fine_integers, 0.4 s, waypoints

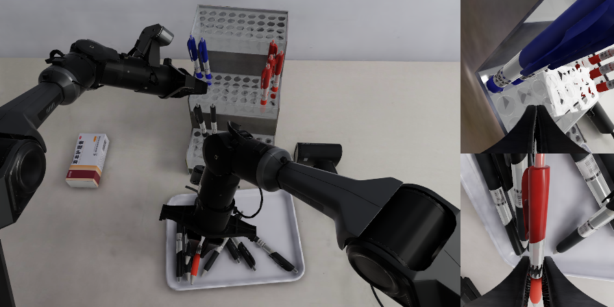R 215 81 62, -34 28 -90, -11 -96 -26, 10. L 505 96 165, 30 -78 -55, -52 -62 58, 0. Camera 12 5 718, 52 4 -85, 4 -100 -2
21468,8075,6226,-28155,839,5203,958,50458,9590,16477,21817,-4679,6626,0

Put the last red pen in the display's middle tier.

24679,6354,7428,-28313,1011,3034,0,50375,9777,15602,22044,-4637,6359,0
